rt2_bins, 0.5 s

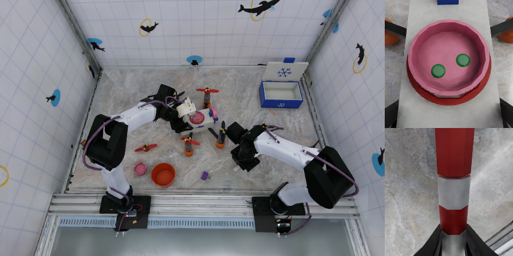R 157 -168 51, -2 1 -100, -79 -61 2, 19. L 347 55 91, 17 -63 -76, -97 -26 0, 74. Camera -172 14 950, 49 2 -87, 1 -100 -2

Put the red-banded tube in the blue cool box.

0 128 128 128 128 128 128 255 129 128 129 127 128 128 163
